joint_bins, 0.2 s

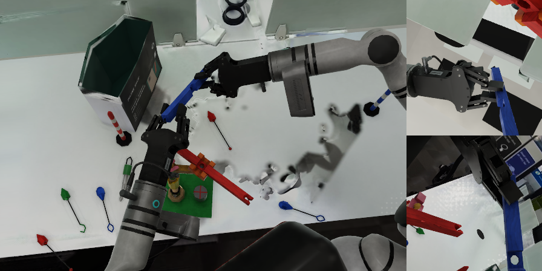R joints 15 79 -81 -94 108 61 -108, 427 -158 367, 53 77 -35, 62 -7 78, 16. L joints -13 -112 122 120 160 20 -35, 384 -64 405, 66 -75 4, 68 58 -45, 29. Camera 124 49 1017, 30 -20 -93, -57 -82 0

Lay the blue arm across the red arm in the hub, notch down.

128 128 128 128 128 128 128 0 129 119 130 126 137 131 128 115
